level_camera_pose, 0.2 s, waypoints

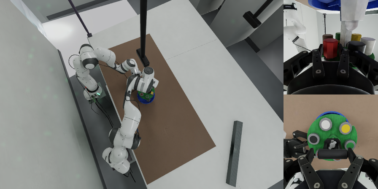R 46 1147 431, 0 100 0, 32 0 -95, 80. L -9 1245 454, 30 2 -95, 95 -1 30, 44. Camera 1453, 0 95 31, 100 0 0
R512787358500600500532500405080 L498811363530502405595499530044

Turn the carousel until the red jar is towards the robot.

R511786357500600500533500406080 L497811368529501404596500529048
